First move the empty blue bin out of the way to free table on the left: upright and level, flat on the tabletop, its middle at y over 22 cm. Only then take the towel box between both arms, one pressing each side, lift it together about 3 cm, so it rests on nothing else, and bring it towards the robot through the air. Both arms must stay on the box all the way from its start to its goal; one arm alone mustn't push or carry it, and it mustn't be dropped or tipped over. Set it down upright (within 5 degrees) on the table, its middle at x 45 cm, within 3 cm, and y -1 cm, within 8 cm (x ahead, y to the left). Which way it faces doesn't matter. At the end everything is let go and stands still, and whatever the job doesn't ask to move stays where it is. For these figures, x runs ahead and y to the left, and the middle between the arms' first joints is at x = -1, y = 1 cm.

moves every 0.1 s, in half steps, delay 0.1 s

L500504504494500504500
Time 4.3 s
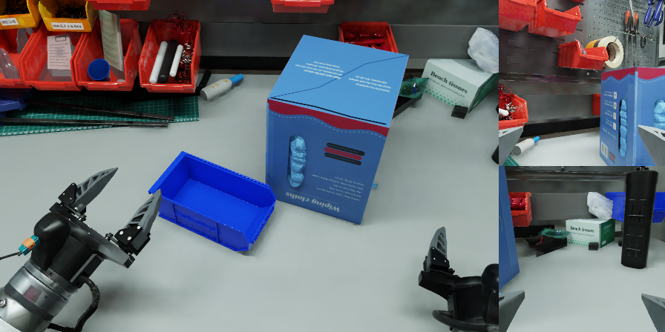C549 R583639338525510596597503475077e626595235 L461620350556479580582496442077e440654217

L500508508488498509500
L501508512481496515500
L501510514473496518500
L501508516473496520500
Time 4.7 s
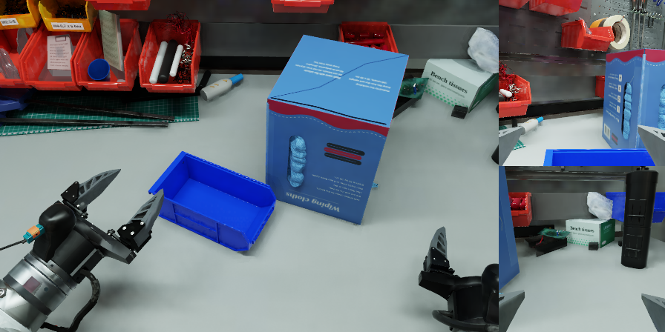C549 R583639338525510596597503475077e626595235 L461623352555494583583495444077e436653218

L501508516475496521500
L503508516475498521500
L505508518473498522500
L505508518473496520500
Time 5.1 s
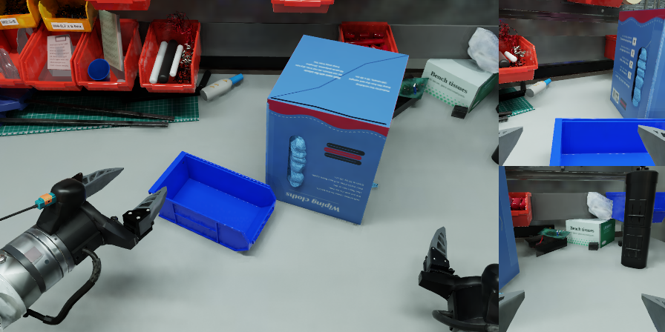C549 R583639338525510596597503475077e626595235 L461627356552520583585495448077e425650225

L505506518475498519500
L505506518475498519500e369408552
L503508518473498520500e334354542
L499522510477498517500e374376529
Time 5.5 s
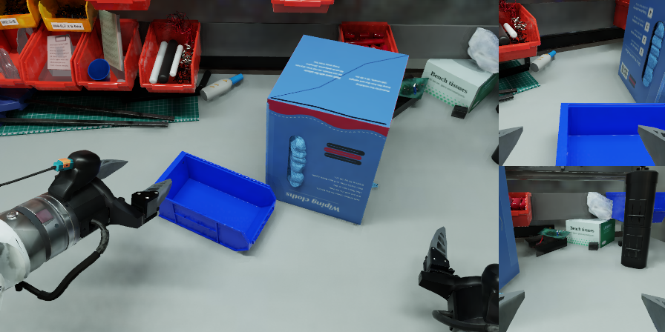C549 R583639338525510596597503475077e626595235 L462627359547539579586497450077e411642237

L497526510475496517500e406384540
L497520510479496515500
L499512510481498513500
L498508508488498509500e470428528
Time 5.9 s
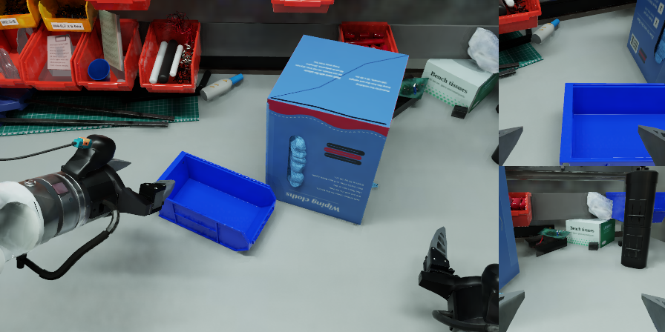C549 R583639338525510596597503475077e626595235 L462631361541556572588498452077e393621245

L497506510491498511500e480438529
L500512508485498511500
L499506510486498509500
L498502506494500504500e493466518
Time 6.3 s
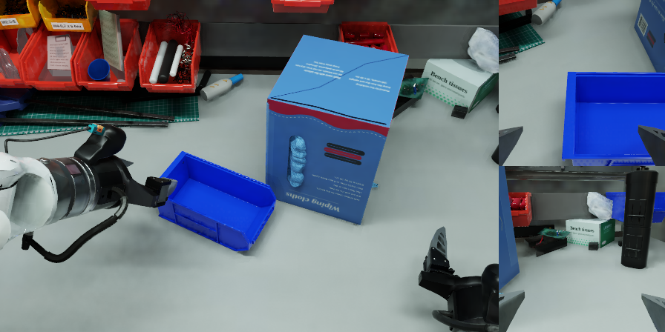C549 R583639338525510596597503475077e626595235 L462633362536565567588499453077e389609252

Le494482502
hold
hold
hold
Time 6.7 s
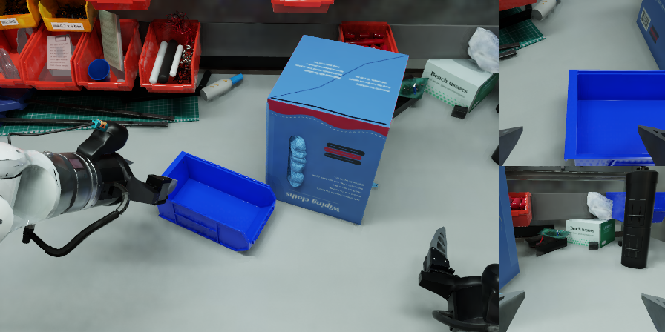C549 R583639338525510596597503475077e626595235 L462634363535567566588500453077e389606254

L509518521500500500465
L519536543500500500465
L518538537498502500478
L514544531e507496522
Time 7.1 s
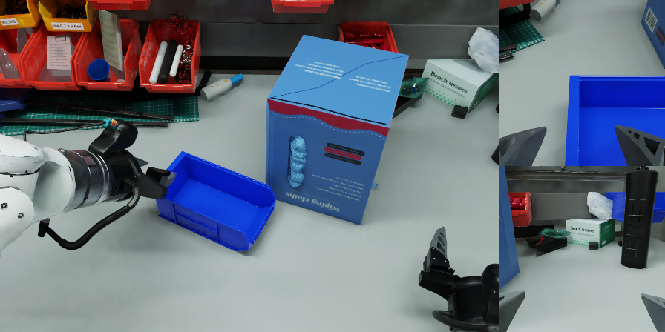C549 R583639338525510596597503475077e626595235 L464638368535567566588500453044e392610258

L512552533e505494518
L510558525
L507542518
L505534510
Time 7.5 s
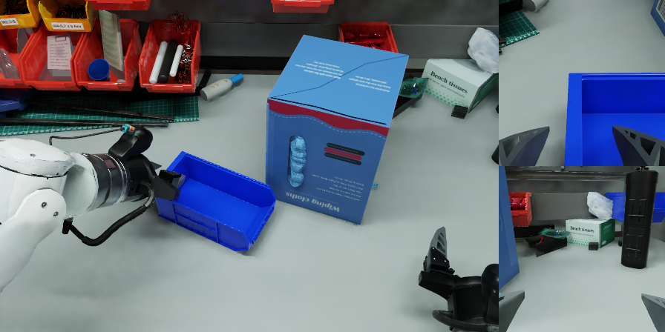C549 R583639338525510596597503475077e626595235 L466647374535567565588500453042e394611262

L502520504500500500460e494486500
L502512498500500500460e492482500
L496502500500500502472
L500500498500502500492
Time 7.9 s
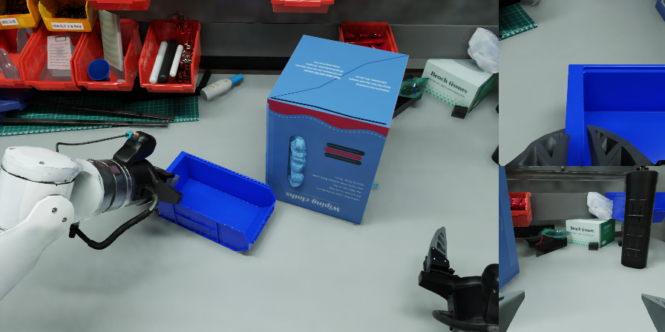C549 R583639338525510596597503475077e626595235 L467650375535567566588500453005e393610262

hold
hold
hold
L500490500
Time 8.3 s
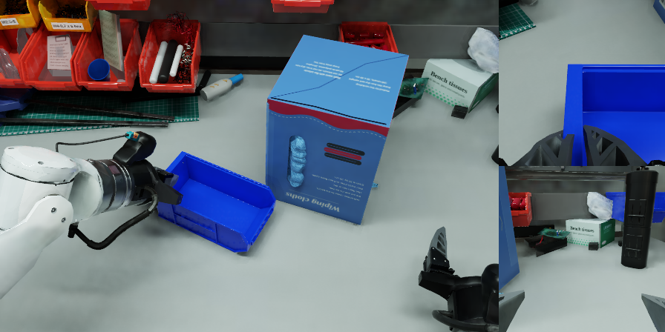C549 R583639338525510596597503475077e626595235 L467650375535567565588500452003e393609262

L500478500
L500458502
L502446502
L502462502e494474506
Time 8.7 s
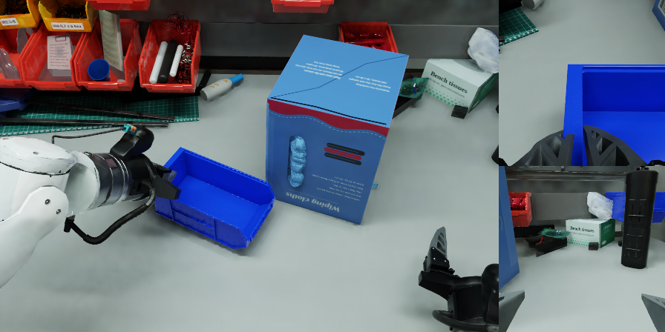C549 R583639338525510596597503475077e626595235 L466646375535568565588500453003e393608263

L504484502e494478502
hold
hold
L502496500
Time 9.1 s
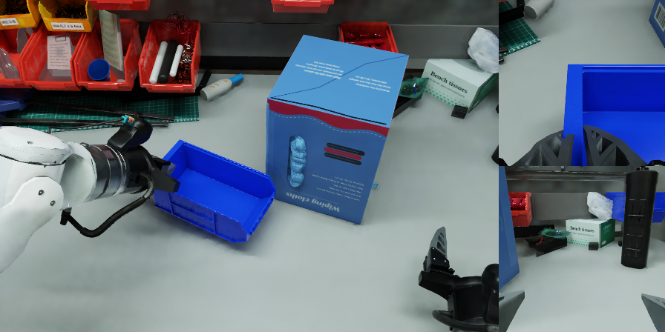C549 R583639338525510596597503475077e626595235 L467643375535567565588500452003e392605263

L502496500
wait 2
L474498502
L448498501
L412500507
L402500506
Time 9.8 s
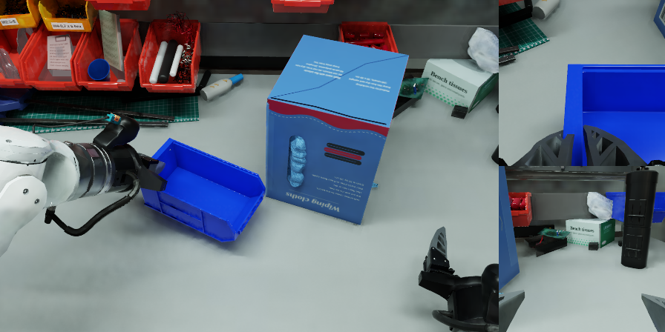C549 R583639338525510596597503475077e626595235 L460642375536567565587500452003e390602260

L390500506
L392502506
L392504506
L392504504
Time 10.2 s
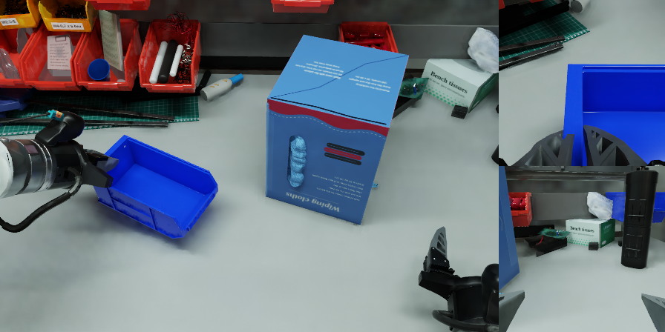C549 R583639338525510596597503475077e626595235 L440641376536566565587500451003e386595253

L398514504
L406524506
L440542502
L466550500
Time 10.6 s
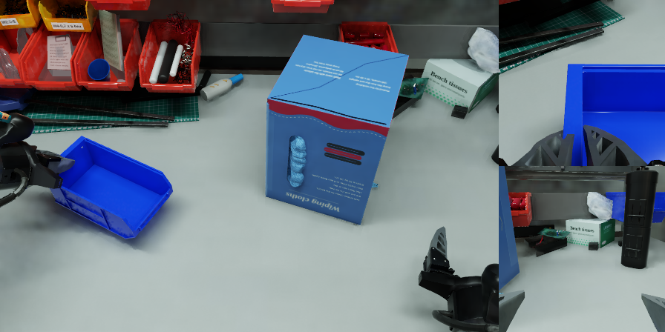C549 R583639338525510596597503475077e626595235 L422644377536566566588500452003e385592250

L490542497
L496528496
L498514498498500500540
L498508498498498500540
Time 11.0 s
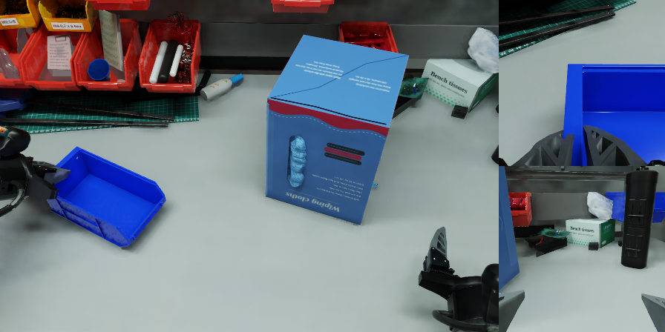C549 R583639338525510596597503475077e626595235 L419650377536567566588500452008e385593250

L498506498498498500533
L500504498498500500513
L500504498
hold
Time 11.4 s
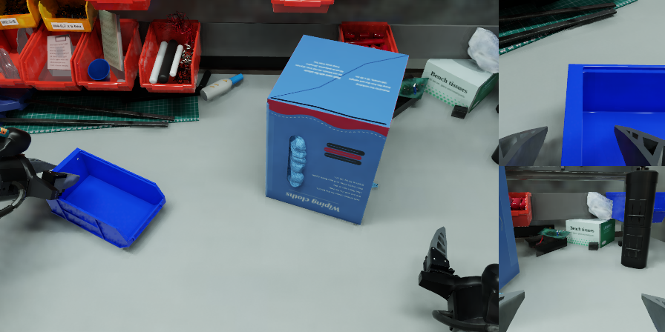C549 R583639338525510596597503475077e626595235 L419650377535567565588500453045e385593250

hold
hold
R498494504502496496500 L496478494504502502531
R496488508505494490500 L493454490508506504531
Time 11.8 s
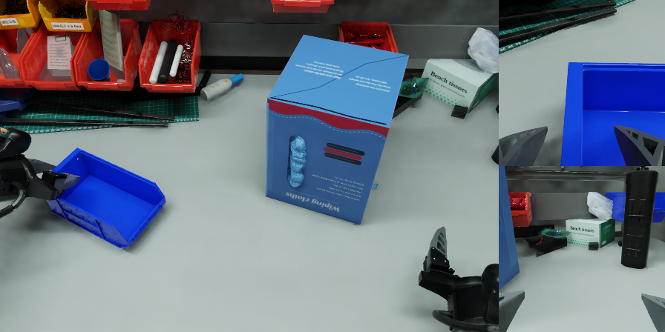C549 R582639338524509597597502475077e626595235 L419650377535567565588500452051e385592249

R499484512507492486500 L501434490514510503518
R497484514507488484500 L510428491518514505500
R499482512507490484500 L510434491516514505500
R499480514509490479500 L530454502520516507500
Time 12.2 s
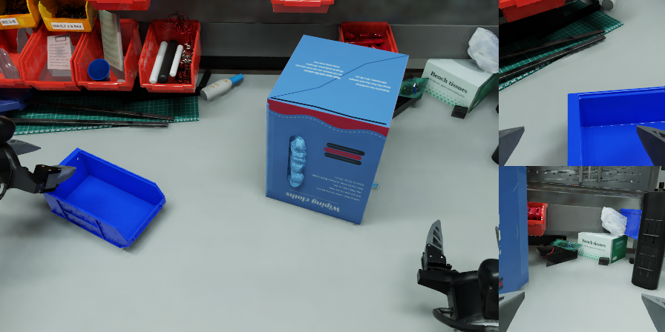C549 R581636340518502598598494482077e626594233 L419637375538561569584508447075e384587245

R495476518511486477500 L551466511527520508500
R497478518511484475500 L565480512529524510500
R499478518511484475500 L563488512529524510500
R499480518513486475500 L567490514527524510500
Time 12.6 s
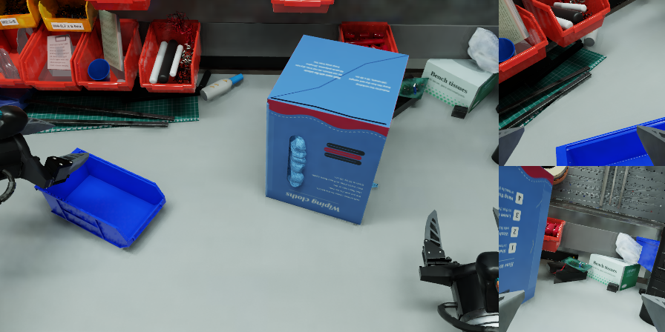C549 R578631344506493600598479493077e626593231 L428629378545549574575525438075e384586244

R499478520513486475500 L567488514529524510500
R495480520511484477500 L567484516529522508500
R497480520513486477500 L565488514529522508500
R497482520513486475500 L567486514529524510500
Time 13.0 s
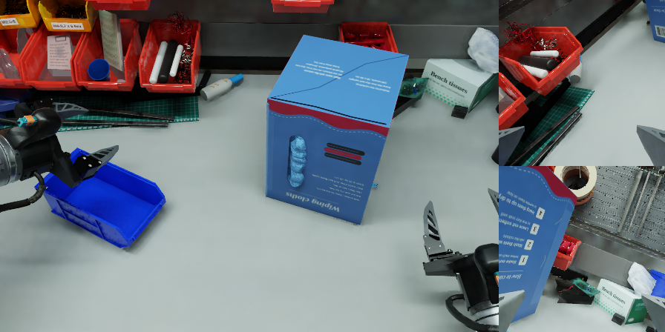C549 R577627347493485599593463501077e627592229 L442626382555537575561544434075e385591248

R495484522513484475500 L561488516529522510500
R495482520513484475500 L561486516529522508500
R497484520513486475500 L561488516529522508500
R495484520513484477500 L561488518529522508500e522552539
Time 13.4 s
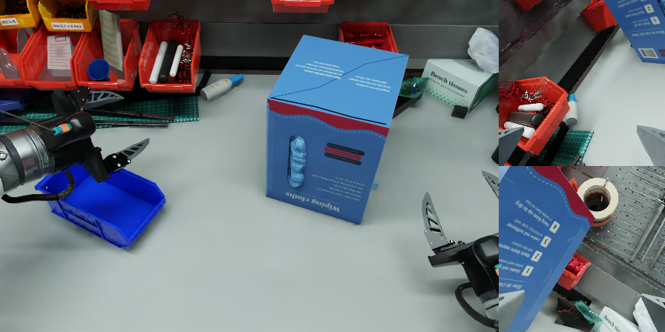C549 R575624351478479595584447508077e627591230 L455623385565525572546562437075e387598254

R493486522511484477500 L559488519529522508500e528552540
R493488522511484475500 L557490517529522508500
R493488520513484475500 L557492517531522510500
R493490522513484475500 L559494517529522510500
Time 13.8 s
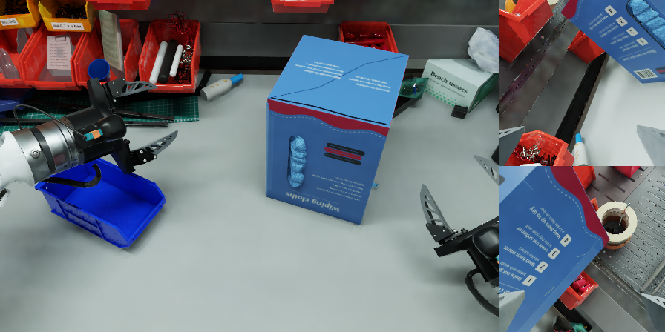C549 R573622355462477590572432513077e626591232 L468620388575515564531578446075e393607263

R491492523513484477500 L559496519529522508500
R493490522513484477500 L559496517529522508500
R493494520513484475500 L557500517529522510500
R493494522513484475500 L557502517529522510500
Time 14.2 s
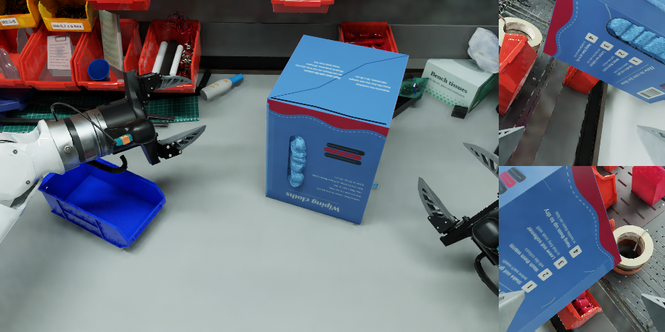C549 R571621358448477582558420515077e626592236 L481619391585508553517590460075e401613273

R491496523513484475500 L555504519529520508500
R491494523513484477500 L547506517524518507500
R493496522513484477500 L539506514520516507500
R493498522513484475500 L527504510514510505500
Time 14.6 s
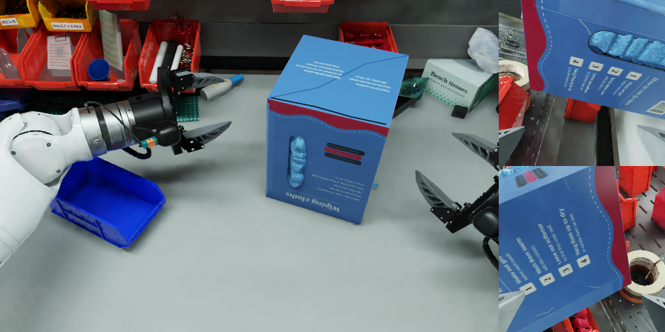C549 R569620362435481573542410513077e625593242 L493620393591504540506597477075e412615284

R493500524513484475500 L521504509510508503500
R491500525513484477500 L516504505510506501500
R491500523513486477500 L514502505508504502500
R491500523513486475500 L512506503506506504500
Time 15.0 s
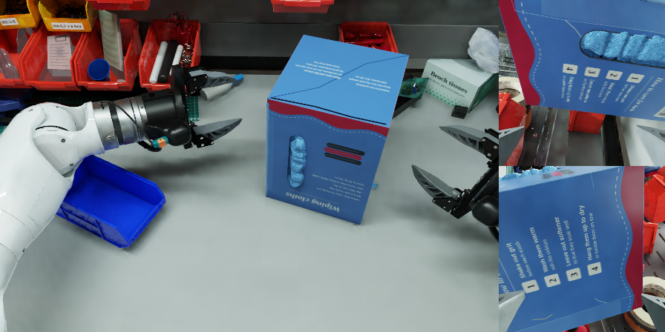C549 R567621366424487563524403509077e623594250 L497620395593503536503599485075e417613289

R491500523513484477500 L512508501506506504500e489434521
R491500523511484477500 L510514499504506506500
R493502522509486479500 L506520500502506508500
R497496516507492488500 L504508500
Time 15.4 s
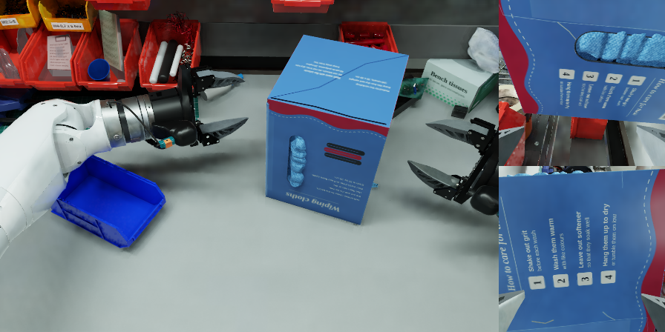C549 R565623369415497553506400504077e619594258 L500621395594503534501599489075e417603292

R497498512506496494500 L506506500502506502500e513452519
R496500506504496494500 L510506499504506502500e521450523
R496498504502496496500 L508516502504506508500
R498496502e495486512 L506514502504506506500
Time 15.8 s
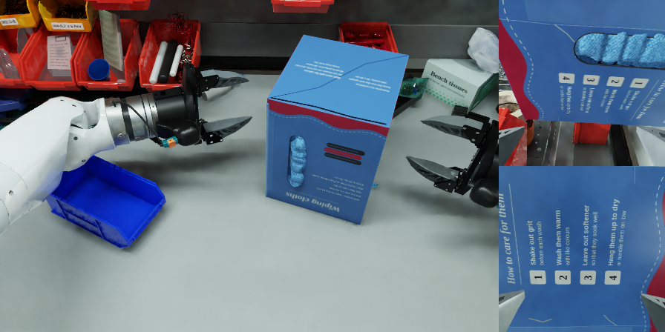C549 R565623371413500550500400501077e617594262 L501621395595502532500600492075e420595296

R500496502e497484510 L506508502504506504500
L506508500502506504500
L502506500
L500506500
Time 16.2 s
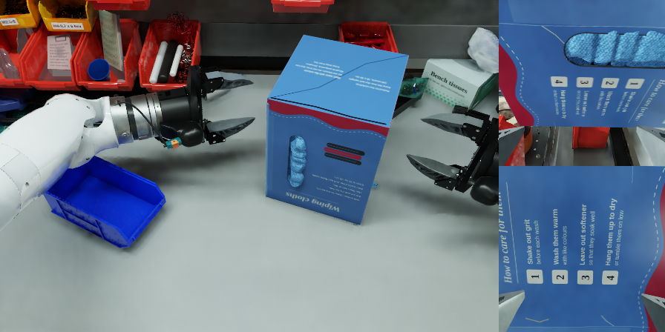C549 R565622371413500549500400500077e617593264 L503622396595503530499600495075e424590299

L498506500
hold
Le494508496
Le492510496
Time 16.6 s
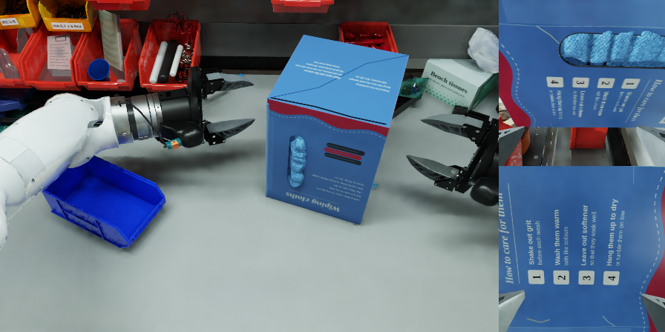C549 R565623371413500549500400501077e617593264 L503622396596503529498600495075e426588300

Le492510496
Le492510496
Le492510496
Le492510496
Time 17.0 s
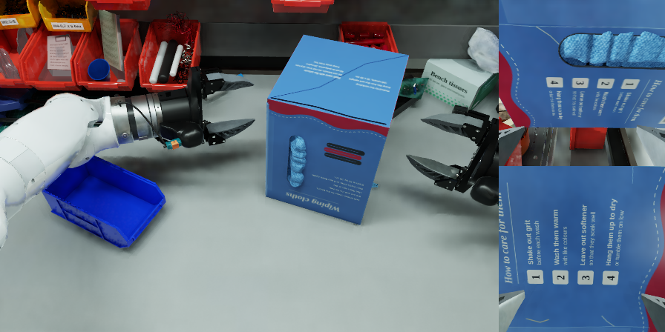C549 R565622371413500549500400500077e616593264 L503623396596504529498600495075e426588300

Le492510496
Le492510496
R488500505 L514498495
R477498509 L525498490
R459498512 L541500484
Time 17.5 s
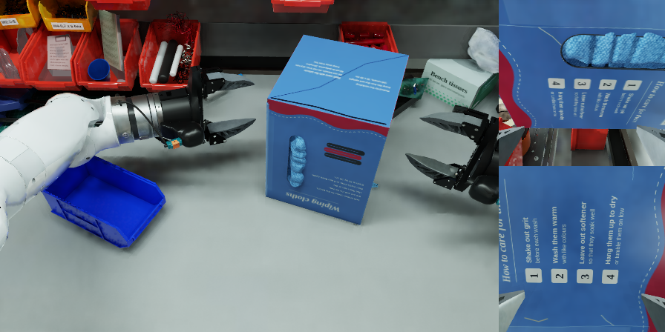C549 R564622372413500550500400500077e616593264 L504622395596503529498600495075e426587300

R453498515 L547500479
R455500511 L545500477
R460502508 L539500480
R466502500e496486506 L535502476
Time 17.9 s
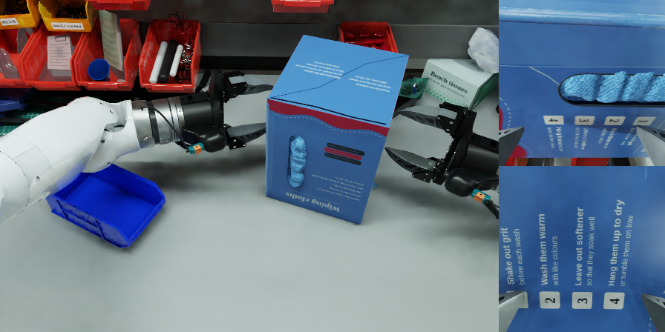C549 R556622375413500550500400500077e615592266 L513622392596503529498600495075e425584300

R464502494e500482502 L534502470
R467502490 L532502470
R473502490 L532502472498506500500
R475502489 L530502472498506498500
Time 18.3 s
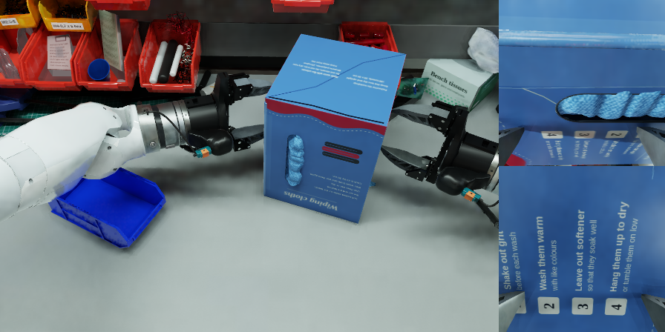C549 R554622376415500552499400500077e615590266 L514622392594504533498600496075e423582298

R475500491 L530502472498508498500
R475500491 L530504472496510500500
R475500491 L531504474496510500500
R475500491 L531504474498508500500
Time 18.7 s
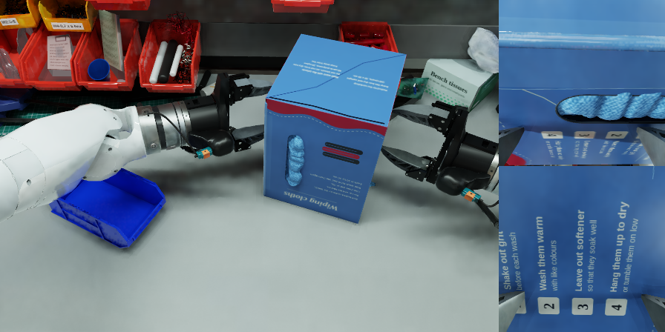C549 R554622376415500552499400500077e615590266 L514621391594503533498600496075e422581298

R475500491 L531504474498508498500
R475500491 L531504474498508498500
R475500491 L529504474496510500500
R475500491 L529504474496510500500
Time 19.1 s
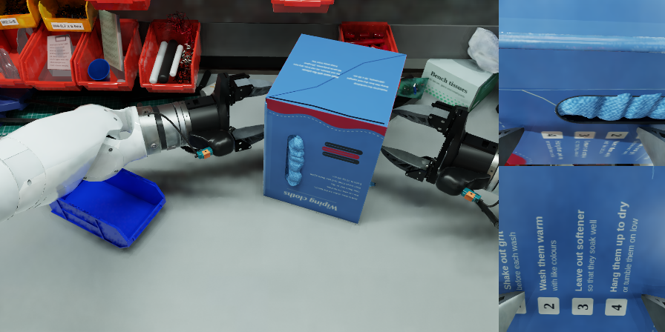C549 R554622376414500552499400500077e615590266 L514621392594503533498600496075e422581298

R475500491 L531504474498508500500
R475500491 L531504474498508500500
R477496489 L527500474498508500500
R479492489 L523496477498510498500
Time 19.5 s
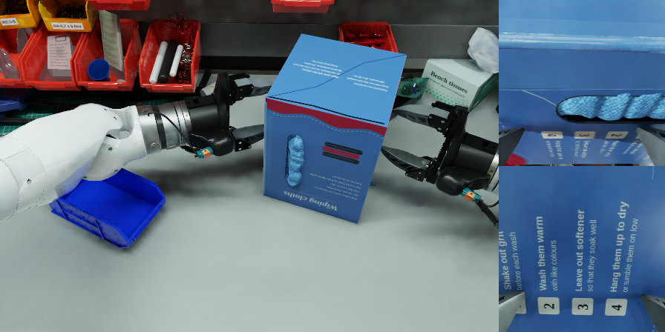C549 R554622376414501552499400500077e615590266 L514621392594504533498600496075e422581298

R479476489 L523480477498510498500
R479462491 L525464481498508498500
R482440495 L527444480498506498500
R482426497504496504500 L527430478500506496500
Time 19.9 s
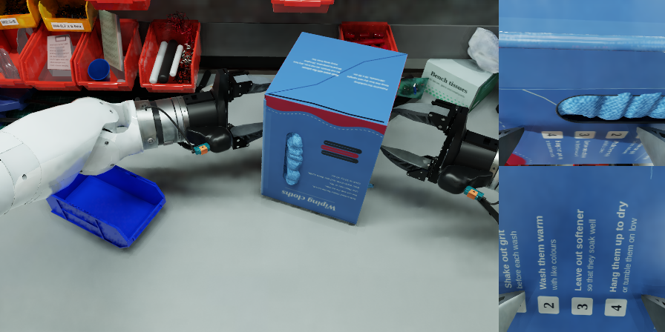C549 R554620375414503551498400502076e616588265 L513619391595505532496600495075e422579298

R484444495504496504500 L527450478500508496500
R482470495 L527476480500508496500
R482484495 L527490480498508498500
R482484495 L527490480500506498500
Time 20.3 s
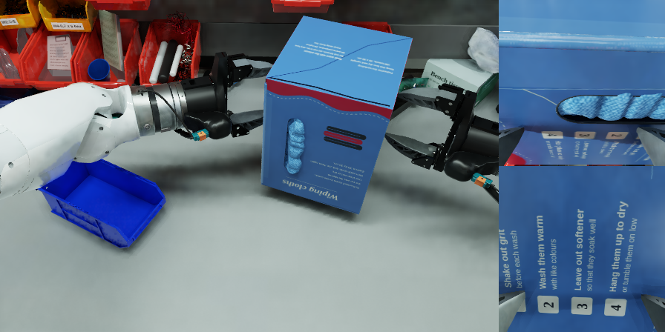C549 R554614375414502551498400501076e617586264 L513613391595505532497600495075e420576296

R482482495 L527490480500506496500
R482482495 L527490478500508496500
R484482497 L527488478498508496500
R484482497 L527488480498508496500
